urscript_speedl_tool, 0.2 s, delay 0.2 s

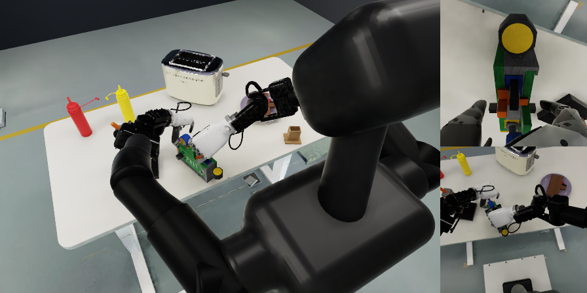R -55 709 580, -25 94 24, -69 -1 -72, 61, tips -21 104 188, -19 181 202, -34 117 152, -55 123 145, -76 129 139. L -127 711 659, 13 99 -7, 48 0 88, 71, tips 19 114 170, 20 215 181, 30 145 130, 52 150 125, 74 154 119. Camera 811, 0 75 66, 100 0 0

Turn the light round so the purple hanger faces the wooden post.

speedl(in_tool([0.000, 0.000, 0.000, 0.00, 0.00, 0.00]), a=5) # right
rq_move(70) # right
set_thumb([0.000, 0.000, 0.000]) # right
set_index([0.000, 0.000, 0.000]) # right
set_middle([0.000, 0.000, 0.000]) # right
set_ring([0.000, 0.000, 0.000]) # right
set_little([0.000, 0.000, 0.000]) # right
speedl(in_tool([0.012, -0.018, 0.079, 0.03, 0.03, 0.04]), a=5) # left
rq_move(53) # left
set_thumb([0.000, 0.000, 0.000]) # left
set_index([0.000, 0.000, 0.000]) # left
set_middle([0.000, 0.000, 0.000]) # left
set_ring([0.000, 0.000, 0.000]) # left
set_little([0.000, 0.000, 0.000]) # left
